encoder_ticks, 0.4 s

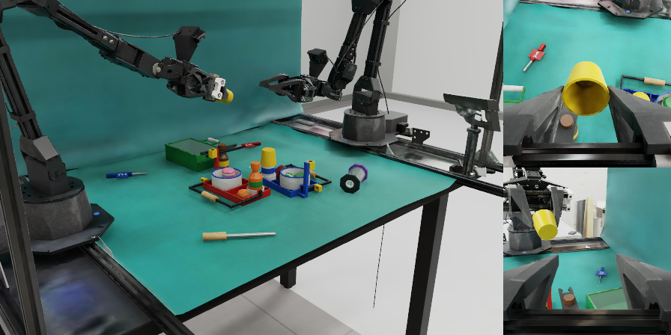R joints -19 -8 80 -2 -84 0, 94 -167 221, 27 94 20, 96 -28 1, 53. L joints 8 -12 43 0 -8 -2, 65 31 228, 13 -91 -39, -99 -16 3, 38. Camera -876 703 463, 72 -60 -35, -64 -77 0
1836,1955,2957,2024,1098,2053,53,2142,1914,2538,2045,1953,2030,38

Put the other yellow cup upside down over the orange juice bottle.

1919,1909,2781,2024,1382,2059,54,2066,1988,2668,2049,1481,2039,27
